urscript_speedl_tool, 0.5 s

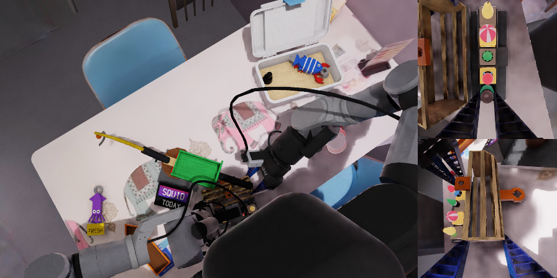R 125 985 91, -57 64 -51, -27 44 86, 52. L 21 985 -13, 33 94 11, 32 0 -95, 22. Camera 1014, 0 97 24, 100 0 0

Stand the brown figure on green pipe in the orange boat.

speedl(in_tool([0.000, -0.003, 0.000, 0.01, 0.00, 0.00]), a=5) # right
rq_move(155) # right
speedl(in_tool([-0.022, -0.007, -0.074, -0.01, -0.01, -0.16]), a=5) # left
rq_move(229) # left
